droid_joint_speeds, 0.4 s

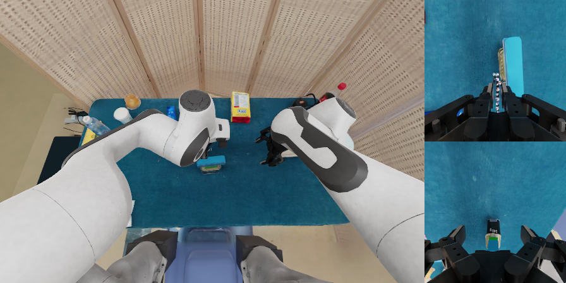R joints 3 -7 -8 -141 27 124 13, 438 -215 207, -7 40 -91, -99 -16 0, 83. L joints -26 -3 -2 -134 -2 132 15, 440 11 217, 0 -3 -100, -100 -7 0, 11. Camera 218 -21 853, 37 1 -93, 4 -100 1

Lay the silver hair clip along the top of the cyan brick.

[0.00, 0.00, 0.00, 0.00, 0.00, 0.00, 0.00, 0.03, -0.04, 0.00, -0.08, 0.00, -0.01, 0.00, -0.20, 1.00]
